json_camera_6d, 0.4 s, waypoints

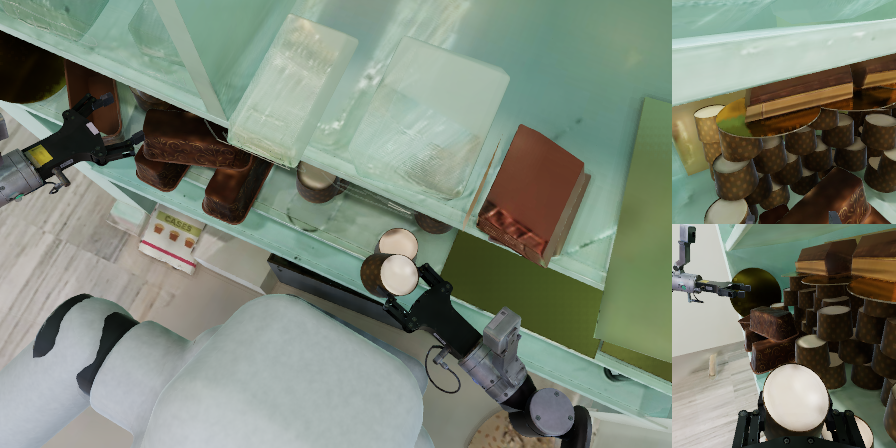R 91 81 790, -70 -68 22, 71 -63 32, 49. L -317 -153 810, 72 -55 42, 65 75 -15, 71. Camera 929, 0 -26 -97
{"right": {"position": [0.091, 0.081, 0.790], "rotation": [0.078, -0.376, -0.923, 0.706, -0.634, 0.318], "gripper": 0.049}, "left": {"position": [-0.317, -0.153, 0.810], "rotation": [0.232, -0.383, -0.894, 0.650, 0.745, -0.150], "gripper": 0.071}}

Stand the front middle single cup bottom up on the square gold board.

{"right": {"position": [0.117, 0.138, 0.776], "rotation": [0.021, -0.339, -0.941, 0.677, -0.687, 0.263], "gripper": 0.041}, "left": {"position": [-0.317, -0.153, 0.810], "rotation": [0.232, -0.383, -0.894, 0.650, 0.745, -0.150], "gripper": 0.071}}
